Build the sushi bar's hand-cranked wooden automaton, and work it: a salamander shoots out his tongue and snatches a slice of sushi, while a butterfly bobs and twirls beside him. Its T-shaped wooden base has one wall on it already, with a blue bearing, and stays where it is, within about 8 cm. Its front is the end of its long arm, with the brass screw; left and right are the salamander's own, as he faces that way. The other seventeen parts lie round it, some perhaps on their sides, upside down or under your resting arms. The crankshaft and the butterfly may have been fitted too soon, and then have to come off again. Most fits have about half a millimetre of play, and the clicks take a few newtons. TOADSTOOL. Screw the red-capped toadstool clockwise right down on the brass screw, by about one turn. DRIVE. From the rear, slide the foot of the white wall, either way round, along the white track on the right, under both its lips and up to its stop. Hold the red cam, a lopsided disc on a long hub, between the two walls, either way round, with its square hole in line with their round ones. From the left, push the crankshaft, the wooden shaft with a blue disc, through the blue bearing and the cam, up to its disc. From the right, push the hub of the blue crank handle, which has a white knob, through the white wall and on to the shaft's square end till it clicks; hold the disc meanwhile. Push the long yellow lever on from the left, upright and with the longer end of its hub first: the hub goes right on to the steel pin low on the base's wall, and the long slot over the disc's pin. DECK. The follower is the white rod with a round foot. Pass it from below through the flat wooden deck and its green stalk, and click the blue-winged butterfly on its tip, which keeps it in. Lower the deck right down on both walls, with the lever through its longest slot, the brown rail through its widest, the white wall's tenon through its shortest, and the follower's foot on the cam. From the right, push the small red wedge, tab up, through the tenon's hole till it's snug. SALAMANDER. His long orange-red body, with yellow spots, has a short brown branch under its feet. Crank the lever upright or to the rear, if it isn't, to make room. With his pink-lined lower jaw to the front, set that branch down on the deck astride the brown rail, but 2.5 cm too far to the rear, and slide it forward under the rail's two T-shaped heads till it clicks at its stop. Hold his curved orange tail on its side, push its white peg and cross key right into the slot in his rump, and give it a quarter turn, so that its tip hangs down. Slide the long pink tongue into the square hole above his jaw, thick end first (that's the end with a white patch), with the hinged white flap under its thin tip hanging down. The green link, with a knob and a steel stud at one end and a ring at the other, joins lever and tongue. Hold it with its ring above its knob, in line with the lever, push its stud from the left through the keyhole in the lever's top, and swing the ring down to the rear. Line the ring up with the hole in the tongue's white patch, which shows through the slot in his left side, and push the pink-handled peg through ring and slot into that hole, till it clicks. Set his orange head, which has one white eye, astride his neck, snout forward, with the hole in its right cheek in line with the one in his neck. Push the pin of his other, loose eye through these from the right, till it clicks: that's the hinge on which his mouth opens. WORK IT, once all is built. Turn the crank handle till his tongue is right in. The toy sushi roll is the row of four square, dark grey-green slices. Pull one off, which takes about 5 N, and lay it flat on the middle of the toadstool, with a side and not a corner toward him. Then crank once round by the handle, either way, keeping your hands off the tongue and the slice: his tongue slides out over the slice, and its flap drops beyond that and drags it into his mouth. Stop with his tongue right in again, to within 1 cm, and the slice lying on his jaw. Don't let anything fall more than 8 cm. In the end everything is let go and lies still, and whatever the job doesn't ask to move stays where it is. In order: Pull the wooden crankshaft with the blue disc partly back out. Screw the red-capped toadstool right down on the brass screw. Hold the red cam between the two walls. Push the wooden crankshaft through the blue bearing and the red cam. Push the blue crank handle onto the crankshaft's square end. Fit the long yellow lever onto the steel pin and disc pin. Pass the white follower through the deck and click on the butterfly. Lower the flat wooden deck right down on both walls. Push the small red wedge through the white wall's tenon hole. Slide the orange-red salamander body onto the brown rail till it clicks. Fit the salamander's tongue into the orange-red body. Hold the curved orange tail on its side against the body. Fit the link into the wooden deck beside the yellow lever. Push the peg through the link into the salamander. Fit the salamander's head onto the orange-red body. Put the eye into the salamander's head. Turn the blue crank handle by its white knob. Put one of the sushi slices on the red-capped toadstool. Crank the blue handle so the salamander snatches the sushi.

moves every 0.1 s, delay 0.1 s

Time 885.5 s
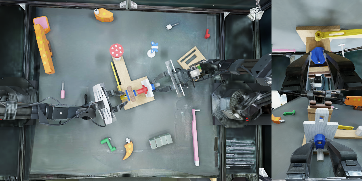C585 R529692262411528465462494592023 L503695252567571523465502594027

L492524503501500505500
L492521504501499504500
L492518504501500504500
L492515504501500504500
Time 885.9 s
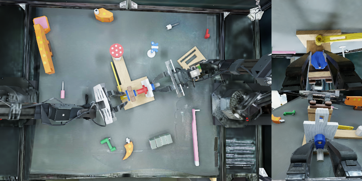C585 R529692262411528465462494592023 L503698251567571523466502594027

L492515504500499504500
L492515504500499504500
L492515504500499504500
L494511504500499503500
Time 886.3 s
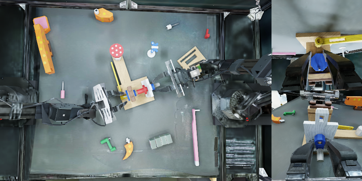C585 R529692262411528465462494592023 L502700252565572523466501594027

L496506502
L498503501
L499502500
hold
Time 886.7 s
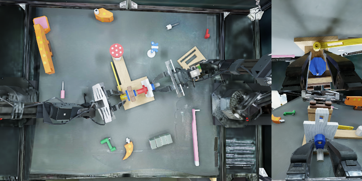C585 R529692262411528465462494592023 L501701252564573523465501594027

hold
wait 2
L493492504497494500493
L486484507494489500493
L486483512491483499500
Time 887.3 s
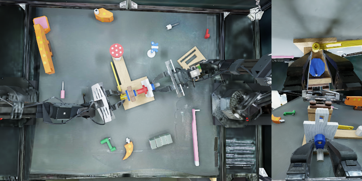C585 R529692262411528465462494592023 L499701254561575525460502592021

L489486514489480498500
L491491516488480498500
L493493516487480499500
L495495515487480499500
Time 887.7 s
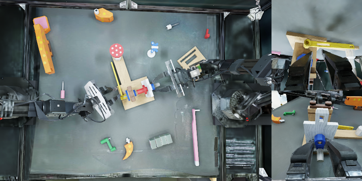C585 R529692262411528465462494592023 L494699259555579528440514579020

L497494513487480497500
L501492511487480496500
L502492511487481496500
L504492511487481496500
